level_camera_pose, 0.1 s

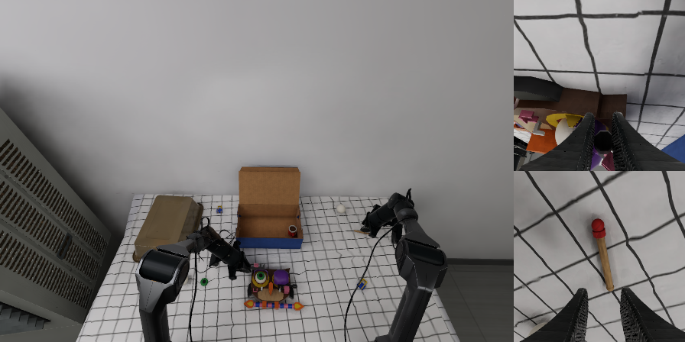R 454 884 518, -18 97 17, -41 8 -91, 23. L -34 894 350, 60 79 -14, 5 14 99, 13. Camera 936, 0 73 69, 100 0 0
R614721379482597517459508409023 L491723337560579486505514599013

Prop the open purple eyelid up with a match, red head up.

R613723380481597514460506409023 L491723337560579486505514599007
